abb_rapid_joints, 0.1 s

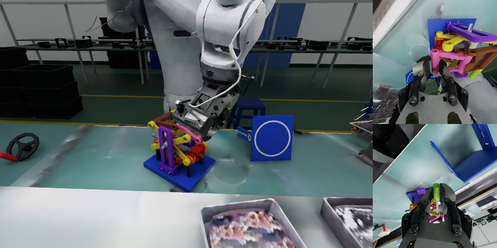R joints -150 104 155 -94 -17 -30 47, 283 164 156, 16 19 -97, 57 78 25, 15. L joints -33 -86 53 -70 -57 -4 -57, 463 66 156, -8 -12 -99, -58 -80 15, 18. Camera 844 18 394, -87 0 -49, 0 100 0
T_ROB_R: MoveAbsJ [-150.3,103.7,155.0,-94.0,-17.3,-29.9,47.2], vmax, fine, tool0;
T_ROB_R: g_MoveTo 14.7;
T_ROB_L: MoveAbsJ [-33.1,-85.7,53.0,-70.4,-57.1,-3.8,-56.8], vmax, fine, tool0;
T_ROB_L: g_MoveTo 17.8;

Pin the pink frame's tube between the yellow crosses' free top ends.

T_ROB_R: MoveAbsJ [-150.3,103.6,155.0,-94.0,-17.3,-29.9,47.3], vmax, fine, tool0;
T_ROB_R: g_MoveTo 0.0;
T_ROB_L: MoveAbsJ [-32.9,-85.4,52.6,-70.4,-57.7,-3.9,-56.8], vmax, fine, tool0;
T_ROB_L: g_MoveTo 0.0;
